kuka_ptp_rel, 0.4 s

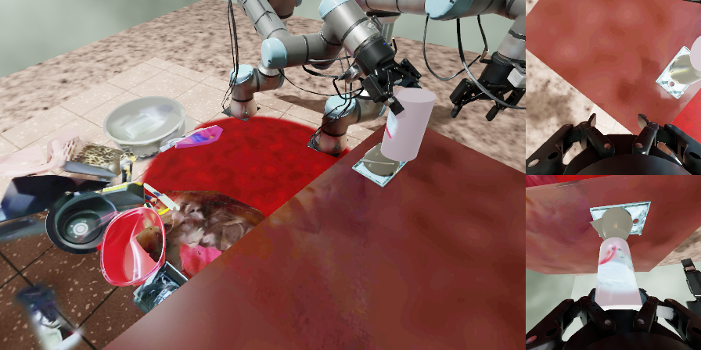R joints 139 -73 80 -160 -73 -8, 353 487 489, 33 83 -44, -93 37 0, 84. L joints 140 -102 90 -78 -89 -153, 151 641 391, -1 0 -100, 39 -92 -1, 87. Camera 957 468 822, -56 -35 -75, -53 85 0

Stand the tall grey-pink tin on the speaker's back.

R: PTP_REL {A1 0.42, A2 0.36, A3 -3.75, A4 9.79, A5 -1.12, A6 -0.90}
R: GRIP(44.1)
L: GRIP(87.6)
